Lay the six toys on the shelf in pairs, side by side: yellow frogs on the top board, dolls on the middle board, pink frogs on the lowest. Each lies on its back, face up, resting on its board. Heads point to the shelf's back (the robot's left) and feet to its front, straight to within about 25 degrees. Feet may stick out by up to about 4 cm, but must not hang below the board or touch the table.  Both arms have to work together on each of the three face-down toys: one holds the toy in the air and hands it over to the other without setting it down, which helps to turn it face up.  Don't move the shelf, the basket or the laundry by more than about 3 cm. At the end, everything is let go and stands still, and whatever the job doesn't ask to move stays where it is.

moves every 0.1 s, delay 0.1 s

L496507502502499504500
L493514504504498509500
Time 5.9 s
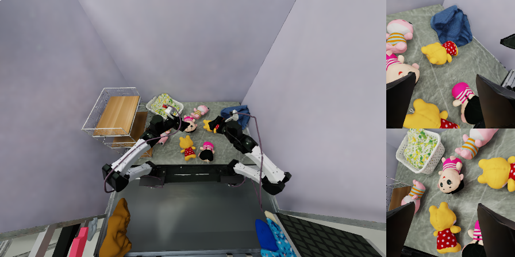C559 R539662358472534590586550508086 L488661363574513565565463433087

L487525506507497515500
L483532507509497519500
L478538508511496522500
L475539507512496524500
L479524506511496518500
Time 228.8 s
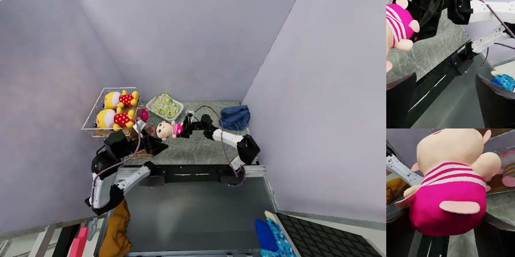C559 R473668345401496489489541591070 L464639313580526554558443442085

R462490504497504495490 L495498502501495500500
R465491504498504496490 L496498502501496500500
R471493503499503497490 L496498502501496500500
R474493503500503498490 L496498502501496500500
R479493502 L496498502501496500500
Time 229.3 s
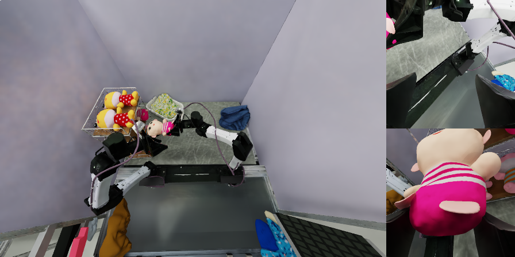C559 R459665346400502493495546589070 L463639312580526555558444442085

R482492501 L496498502501496500500
R485491500 L496498502501496500500
R486490499503499502490 L496498502501496500500
R487491498503499502490 L496498502501496500500
R488490497503498502490 L497497501501497500500
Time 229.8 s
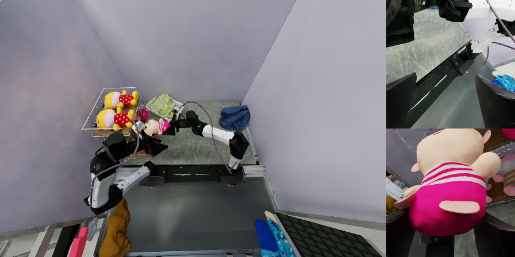C559 R454665347400504495497547588070 L463639312579526555559444442085

R488490497503498502490 L497497501501497499500
R489489497503498502490 L497497500
R491490497503499503490 L497497501501497499500
R494492497503499502490 L497497501501497500500
R496492498503499502490 L498497501
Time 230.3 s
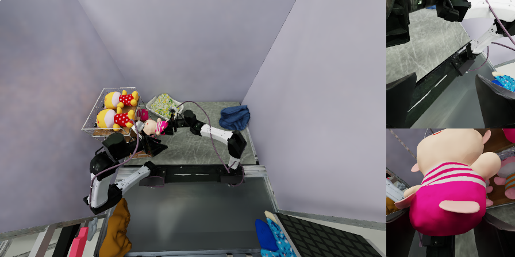C559 R451664347400504495497548588070 L463639312579526555559444442085

R497492498503499502490 L498497501
R497492498504498503490 L498497502
R496491498504498503490 L498497502
R496491498504498503490 L498497501
R496491498504498503490 L498496501
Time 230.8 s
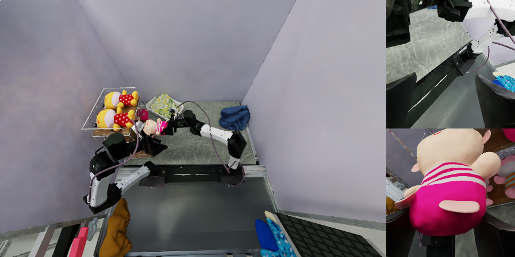C559 R450665347400505495498548588070 L463640312579526556560444443085

R497491498504498503490 L498496501
R497490497504498503490 L498496501
R497491497504498503490 L498496501
R498492497503499503490 L499496500
R498492497503499503490 L499496500
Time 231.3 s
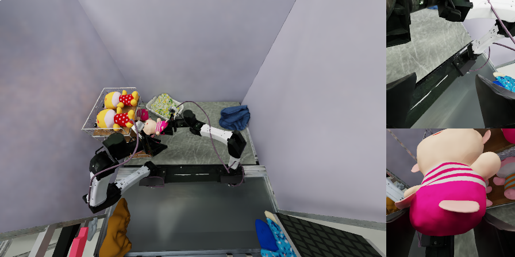C559 R450664347400504495498547588070 L463640313578527556560444443085

R498492497503498503490 L499496500
R498492497503498503490 L499496499
R498492497503498503490 L499496499
R498492497503499503490 L500497499
R498492497503499503490 L500498500
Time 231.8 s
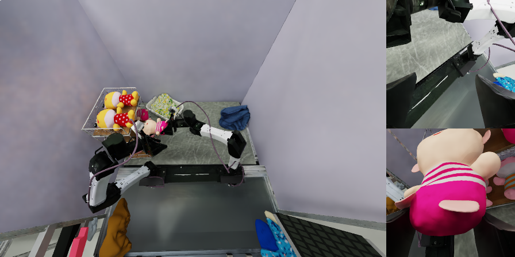C559 R450664347400504495498547588070 L462639313578526557560444443085

R498492497503499503490 L500498500
R498492497503498503490 L500498500
R498492497503498503490 L500498500
R498492498503499503490 L500498500
R498493498503499503490 L500498500
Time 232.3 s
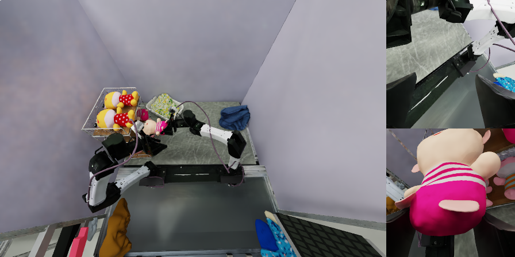C559 R450664347400504495497547588069 L462639313578526557560444443085

R498492498503499503490
R498492498502499503490
R498492498502499503490
R498493498502499503490
R488493501501499502490
R478494503500500500490
R465495505499500500490
R458500504497501498490
R465504503496501497490
R465505501496501497490
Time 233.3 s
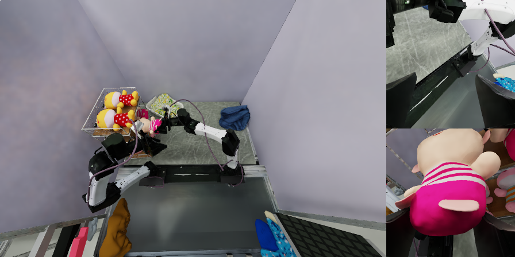C559 R439662348400503494496546589069 L462639313578526557560444443085

R464502500496501498490
R468499500497501499490
R465499497496501500490
R463501495495501499490
R471499497496501500490
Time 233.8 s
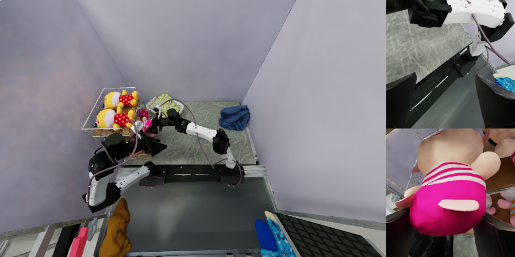C559 R425662348400504494497547588069 L462639313578526557560444443085

R470502494496501500490
R474504493496501499490
R476500495496501500490
R479504494496500500490
R483508493496500499490
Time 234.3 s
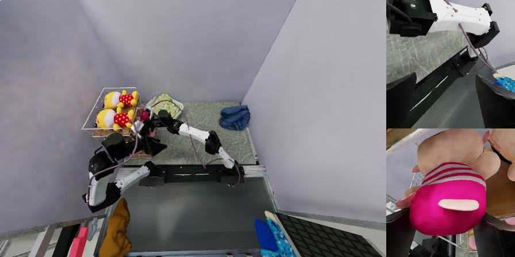C559 R413663345400502494496548588069 L462639313578526557560444443085

R485507495497500500490
R486506495497500500490
R491503496
R495503496
R497503496
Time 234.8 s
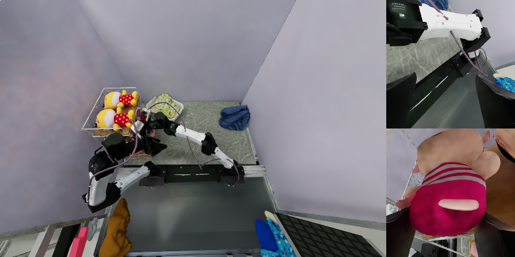C559 R408666344400503494496549587069 L462639313578526557560444443085

R497504497
R496507496
R495510495
R495510496
R496509497
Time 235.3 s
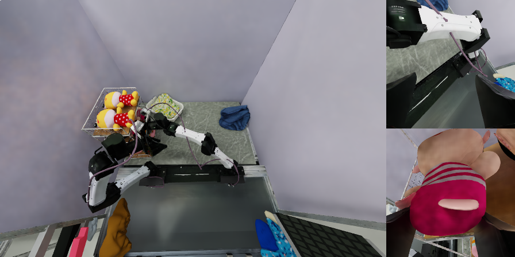C559 R407667343400503494496549587069 L462639313578526557560444443085

R497506498
R498506499
R498506499
R498506499
R498504499
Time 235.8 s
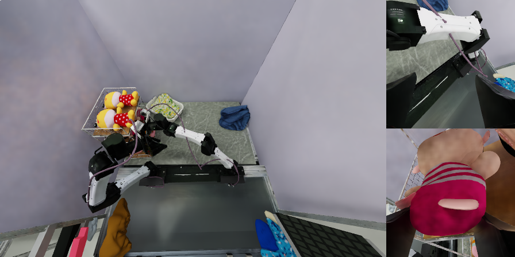C559 R407668343400503494496549587069 L462639313578526557560444443085

R498504499
R498504499
R498504499
R498504499
R498504499
R498504499
R499503499
hold
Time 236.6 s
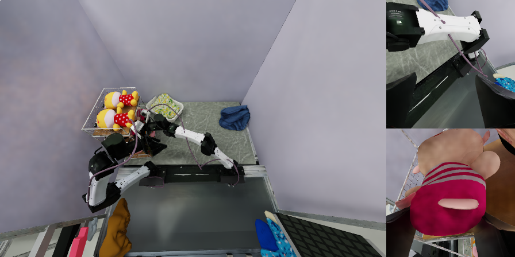C559 R407668343400503494496550587069 L462639313578526557560444443085

hold
hold
hold
hold
R500500499499500499519
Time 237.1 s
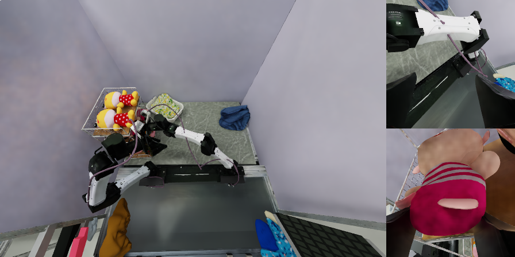C559 R407669343400502494496550586069 L462639313578526557560444443085

R500500499499500499519
R500500500500500499518
R500499500
hold
hold
